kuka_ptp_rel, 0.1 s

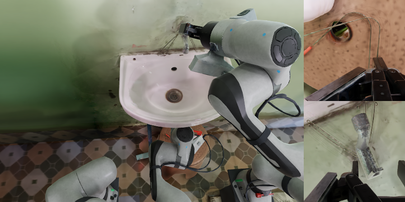R joints -7 -45 39 -111 16 129 41, 366 0 1043, 77 28 -58, -3 92 40, 55. L joints 27 -67 -103 -143 -84 130 -61, 237 -22 395, 25 -5 -97, -69 69 -21, 2. Camera -156 178 1511, 51 -7 -86, -8 -100 4

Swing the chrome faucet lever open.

R: GRIP(55.5)
L: PTP_REL {A1 -2.91, A2 -1.21, A3 0.28, A4 -1.60, A5 2.27, A6 1.42, A7 -1.86}
L: GRIP(0.0)
